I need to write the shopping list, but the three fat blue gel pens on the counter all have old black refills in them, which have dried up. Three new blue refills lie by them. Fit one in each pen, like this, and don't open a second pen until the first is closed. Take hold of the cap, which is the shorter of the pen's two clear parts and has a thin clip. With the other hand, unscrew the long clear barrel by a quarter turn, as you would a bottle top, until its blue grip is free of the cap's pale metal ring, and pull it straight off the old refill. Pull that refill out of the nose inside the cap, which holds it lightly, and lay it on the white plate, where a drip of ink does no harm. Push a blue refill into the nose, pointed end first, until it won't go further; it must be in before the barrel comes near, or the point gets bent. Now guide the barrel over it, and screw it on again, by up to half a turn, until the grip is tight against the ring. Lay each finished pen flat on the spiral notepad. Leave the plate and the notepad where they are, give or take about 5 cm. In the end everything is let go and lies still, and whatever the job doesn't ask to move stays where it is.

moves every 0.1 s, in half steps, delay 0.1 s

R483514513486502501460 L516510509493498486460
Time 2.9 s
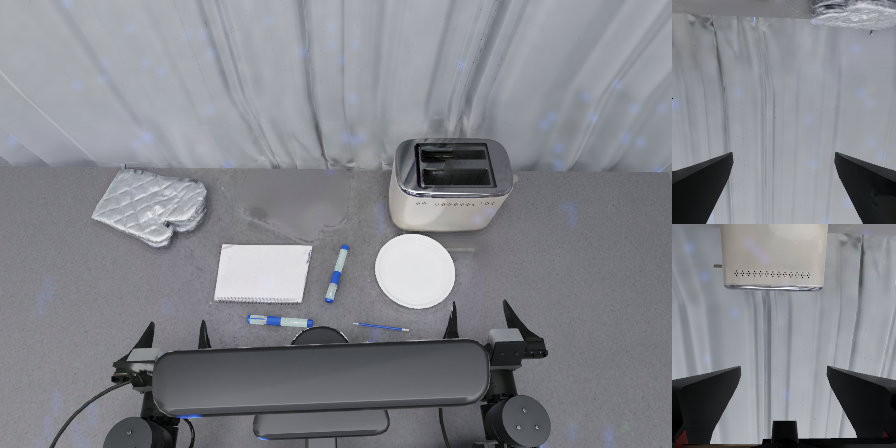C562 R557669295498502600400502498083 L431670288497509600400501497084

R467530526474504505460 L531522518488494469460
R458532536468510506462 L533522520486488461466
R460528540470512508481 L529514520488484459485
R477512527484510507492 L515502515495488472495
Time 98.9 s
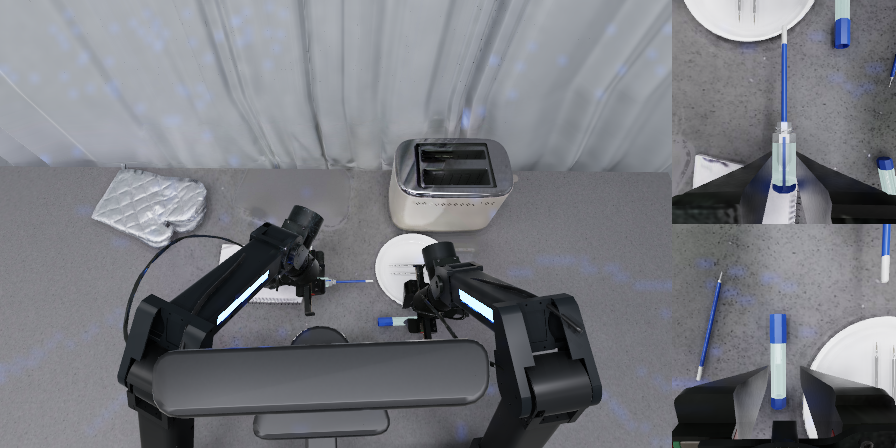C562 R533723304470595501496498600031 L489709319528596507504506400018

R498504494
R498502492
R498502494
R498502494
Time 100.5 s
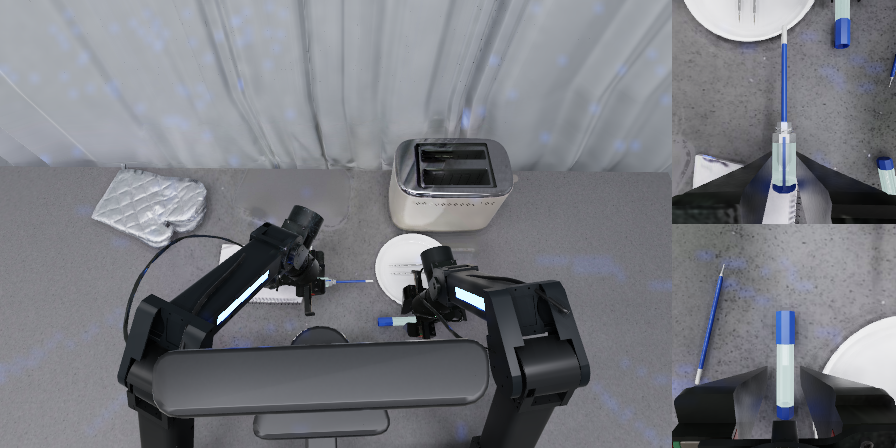C562 R533729302470595497495502600031 L489709319528596507504506400018

R500512504
R500506504
R500502504
hold
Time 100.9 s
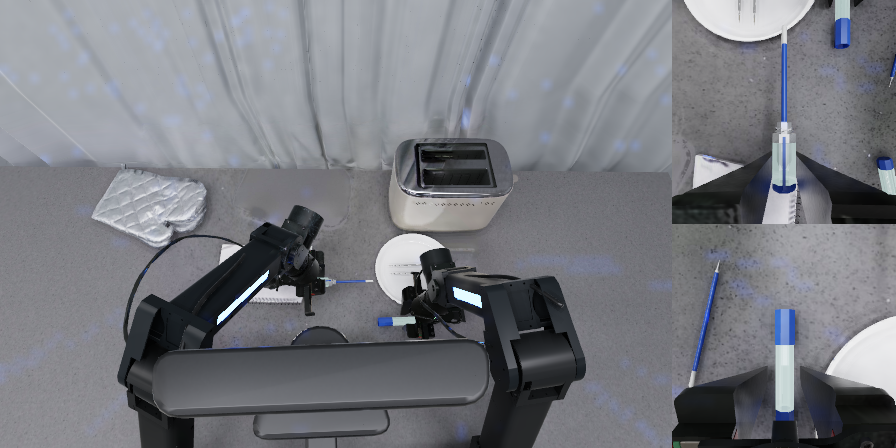C562 R533731303470595497495501600031 L489709319528596507504506400018

R500500502502502500469
R500500502502502500469
R500500502502500500482
R500500502502500500484
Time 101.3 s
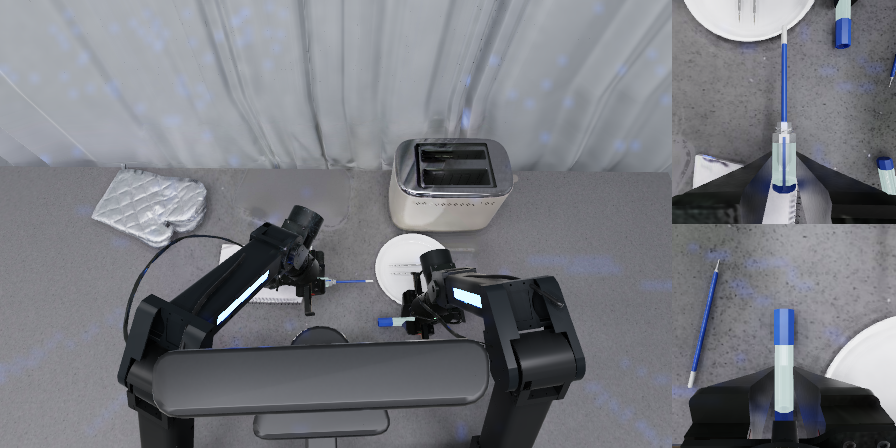C562 R533731303470595498495501600017 L489709319528596507504506400018

R500500502502500500484
R500500502500500500484
R500468506506500502490
R502436508510500503490
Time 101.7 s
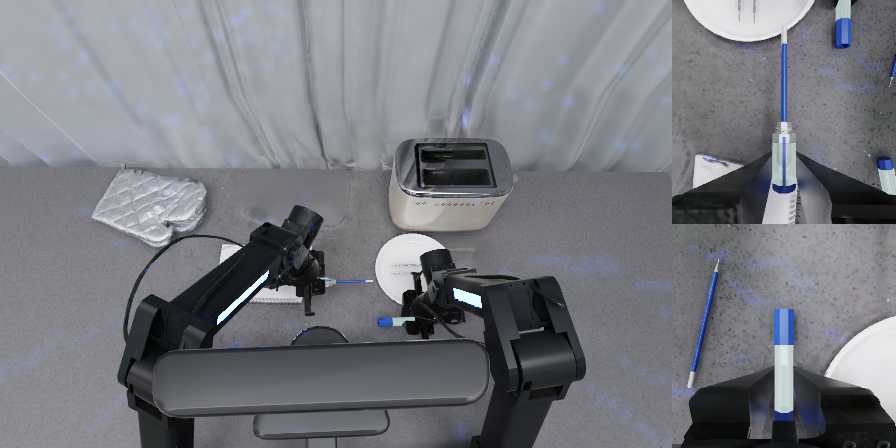C562 R533730303469595499496500600017 L489709319528596507504506400018

R503438516522502503490
R503458520532502504490
R503476526538502506490
R504480534542500506490
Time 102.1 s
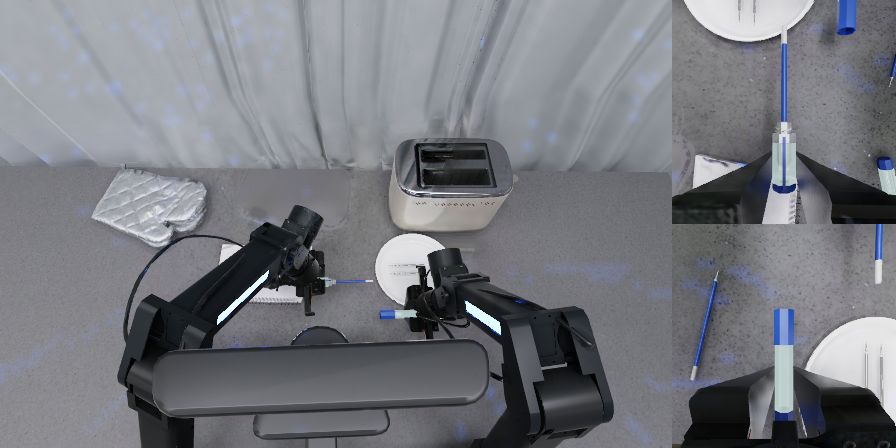C562 R534721305467593515497483598017 L489709319528596507504506400018

R504484538544500506490
R504484538544500506490
R502482542546500506490
R502480542546500506490
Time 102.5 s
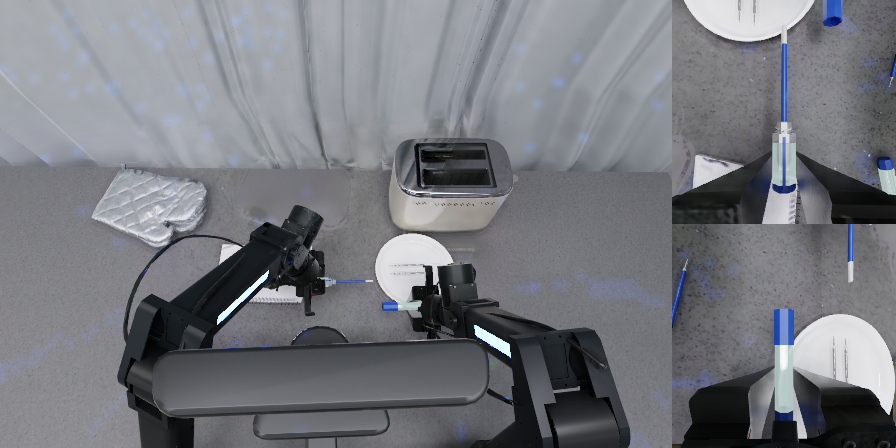C562 R535720309465587535499462593017 L489709319528596507504506400018

R502480542548500506490
R502478542548500506490
R500476542548500504490
R498474540546498504490
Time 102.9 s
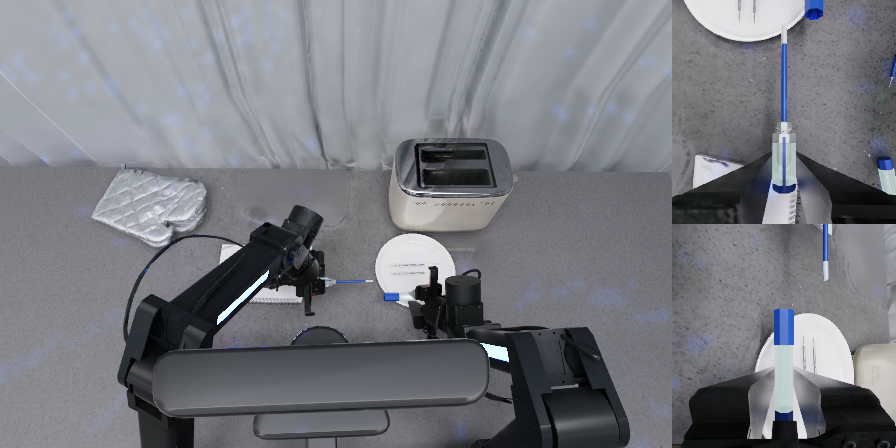C562 R536719315463574556502440580017 L489709319528596507504506400018

R498476532534498504490
R486468529532498504490
R477460527534500504490
R481468519526500503490
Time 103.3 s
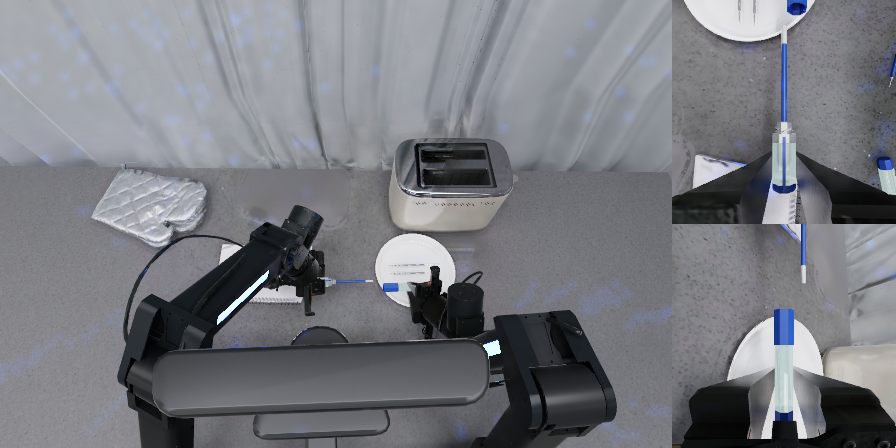C562 R534715320460558571503424565017 L489709319528596507504506400018

R493478514514502503490
R500490508
R500494504
R498494504
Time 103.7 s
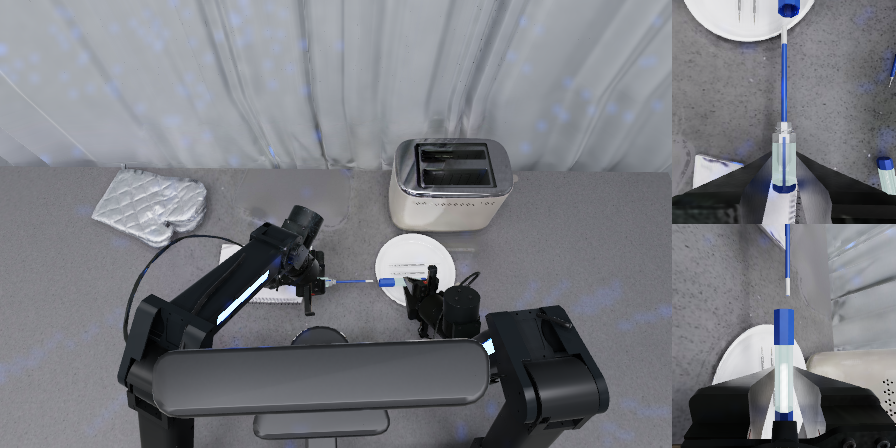C562 R533713321460555574504421561017 L489709319528596507504506400018

R498494504
R500494504
R500496502
hold
